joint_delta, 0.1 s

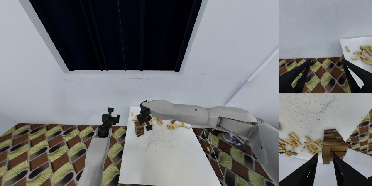R joints -72 -29 92 99 33 37 74, 525 34 172, 10 4 -99, -36 93 0, 41. L joints -8 10 4 -116 1 46 1, 581 303 187, 89 8 -46, 1 -99 -15, 89. Torso joints -485. Base. Camera 154 61 769, 79 1 -61, 1 -100 0

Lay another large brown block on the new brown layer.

R494495492509481501519501 B500500500
